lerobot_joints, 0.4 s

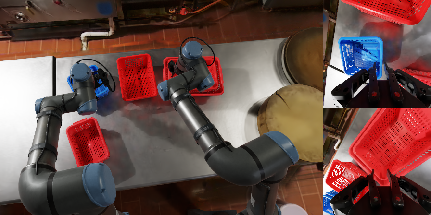R joints -66 -123 -77 -62 93 67, 720 -111 139, 10 10 -99, -68 -72 -14, 42. L joints -78 -112 -98 -52 93 71, 643 315 117, 12 8 -99, -86 -49 -15, 27. Camera 161 25 1255, 34 -5 -94, -2 -100 4
{"right_j1.pos": -66.0, "right_j2.pos": -123.3, "right_j3.pos": -76.7, "right_j4.pos": -62.2, "right_j5.pos": 92.9, "right_j6.pos": 66.6, "right_grip.pos": 48, "left_j1.pos": -78.4, "left_j2.pos": -111.7, "left_j3.pos": -98.4, "left_j4.pos": -51.8, "left_j5.pos": 92.9, "left_j6.pos": 71.1, "left_grip.pos": 31}

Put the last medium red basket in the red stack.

{"right_j1.pos": -64.5, "right_j2.pos": -132.9, "right_j3.pos": -59.8, "right_j4.pos": -72.7, "right_j5.pos": 99.2, "right_j6.pos": 31.6, "right_grip.pos": 48, "left_j1.pos": -69.6, "left_j2.pos": -109.2, "left_j3.pos": -92.8, "left_j4.pos": -59.4, "left_j5.pos": 91.6, "left_j6.pos": 79.9, "left_grip.pos": 48}
